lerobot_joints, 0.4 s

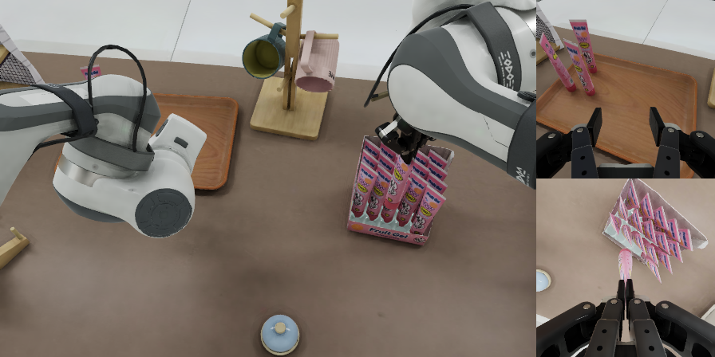R joints 67 -3 -37 -106 -5 104 4, 480 -153 262, 1 -3 -100, 49 -87 4, 4. L joints -17 -8 -12 -142 92 144 -123, 554 287 149, 77 34 -55, 39 -92 -2, 57. Camera 2 2 851, 57 7 -82, 12 -99 -1
{"right_j1.pos": 67.1, "right_j2.pos": -3.0, "right_j3.pos": -36.8, "right_j4.pos": -106.4, "right_j5.pos": -5.5, "right_j6.pos": 103.6, "right_j7.pos": 3.8, "right_grip.pos": 5, "left_j1.pos": -16.9, "left_j2.pos": -8.2, "left_j3.pos": -12.5, "left_j4.pos": -142.1, "left_j5.pos": 91.8, "left_j6.pos": 143.6, "left_j7.pos": -122.9, "left_grip.pos": 66}

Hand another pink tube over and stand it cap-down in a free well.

{"right_j1.pos": 66.9, "right_j2.pos": -9.5, "right_j3.pos": -37.3, "right_j4.pos": -114.7, "right_j5.pos": -9.4, "right_j6.pos": 107.5, "right_j7.pos": -8.0, "right_grip.pos": 0, "left_j1.pos": -14.2, "left_j2.pos": -2.3, "left_j3.pos": -10.2, "left_j4.pos": -139.9, "left_j5.pos": 97.2, "left_j6.pos": 140.2, "left_j7.pos": -130.1, "left_grip.pos": 67}
